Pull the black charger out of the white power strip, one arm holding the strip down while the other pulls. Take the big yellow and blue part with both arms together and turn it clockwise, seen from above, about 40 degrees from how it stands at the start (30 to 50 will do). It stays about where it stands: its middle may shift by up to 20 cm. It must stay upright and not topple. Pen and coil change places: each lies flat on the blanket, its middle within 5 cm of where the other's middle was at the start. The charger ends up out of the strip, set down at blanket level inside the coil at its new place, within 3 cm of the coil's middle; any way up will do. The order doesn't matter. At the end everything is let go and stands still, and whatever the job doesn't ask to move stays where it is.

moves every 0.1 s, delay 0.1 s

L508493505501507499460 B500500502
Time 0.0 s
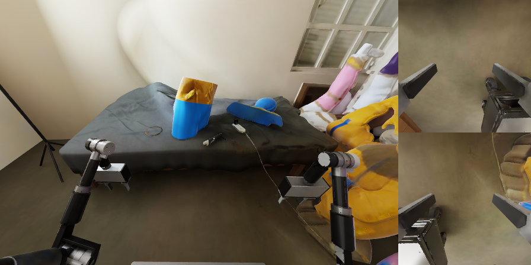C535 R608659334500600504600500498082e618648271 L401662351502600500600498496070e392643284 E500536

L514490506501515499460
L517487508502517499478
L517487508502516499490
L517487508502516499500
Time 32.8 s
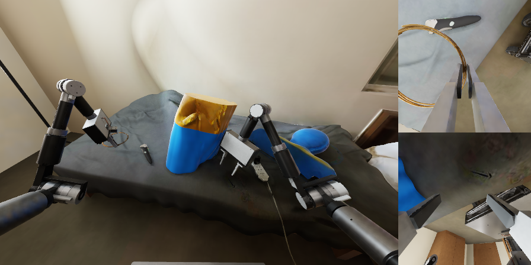C536 R544632362469593482553501415066e604614314 L399614378519598508538500407006e373607315 E500536

R570503536482521506500e546481507
R570499532483521508500e545481504
R566496528485520509500e542481501
R560494523488519509500e537483499
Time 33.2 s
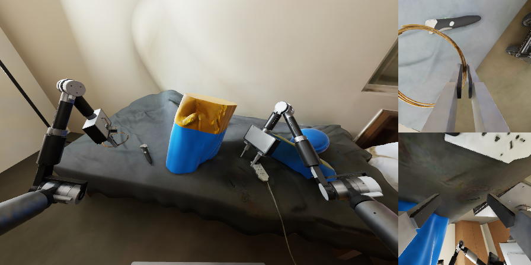C536 R572631374451583472528485405066e621607316 L399614378519598508538500407006e373607315 E500536

R551493518491516509500e531486498
R539494513493512507500e523489498
R523496507496508504500e513493499
R509497503499503501500e505498499
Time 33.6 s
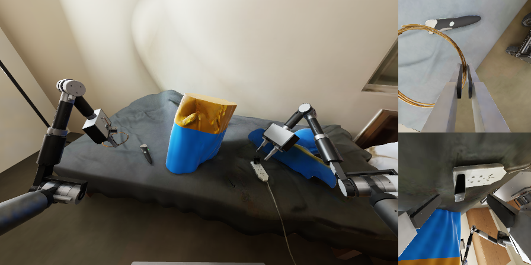C535 R584625380441576473515478404066e628599317 L397610378519598508539500408006e372603315 E500536

R502499500
hold
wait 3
L511502496499501500495e505502501
L538507485497504500495e519509502
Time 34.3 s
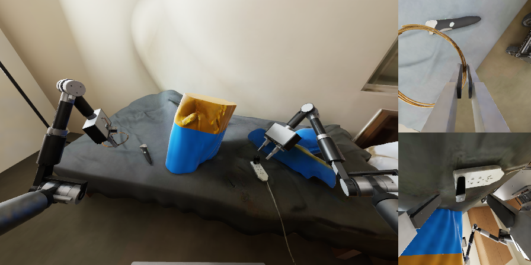C535 R583625380440576474515478404066e629599317 L399610378519598508538500408006e376604315 E500536

L571512468494508500495e538516503
L594513450492510500495e554521501
L603509436492512500495e564523498
L599504427494513500495e569521493
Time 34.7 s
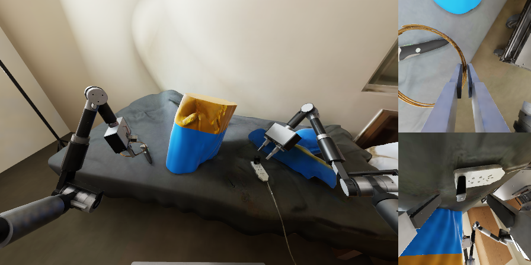C536 R585629379440576474514478403066e630603315 L441619353518598493524489404006e398616315 E500536

L586498425496513499495e568518489
L569493431497512499495e562512487
L549491445499509499495e549507489
L528494467500506499495e529504492
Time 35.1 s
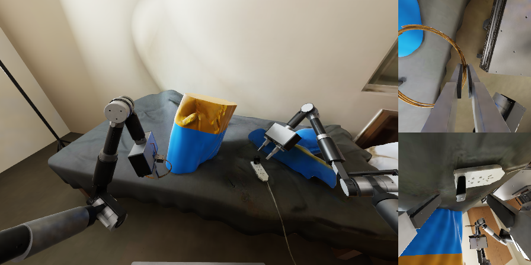C535 R584625380440576474515478404066e629599317 L463612329518598487511485402006e416616312 E500536

L510498487e511501496
L502499497
hold
hold
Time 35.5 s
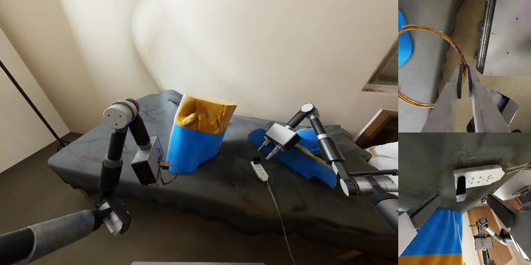C535 R584625380440576474515478404066e629599317 L466612326518598487509485402006e422617310 E500536

hold
L508502501e502500500
L530508504500503498495e508499499
L556517506500507497495e516497498
L574526508502510497495e522495498
L581533509505511498495e525494497
